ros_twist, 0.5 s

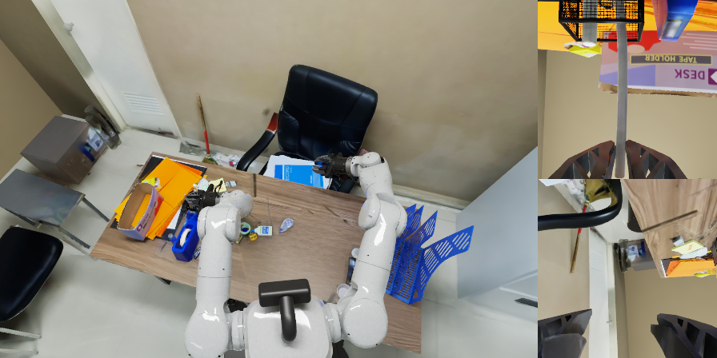R 649 -210 233, 48 74 -48, -81 58 9, 47. L 557 356 182, 33 91 -25, -94 34 -1, 6. Camera -91 33 1284, 54 -3 -84, -8 -100 -2

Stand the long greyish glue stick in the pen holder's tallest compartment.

right_twist: {linear: {x: 0.000, y: 0.000, z: 0.000}, angular: {x: 0.00, y: 0.00, z: 0.00}}
right_gripper: {position: 0.048}
left_twist: {linear: {x: -0.001, y: 0.000, z: -0.028}, angular: {x: 0.00, y: 0.00, z: 0.00}}
left_gripper: {position: 0.000}
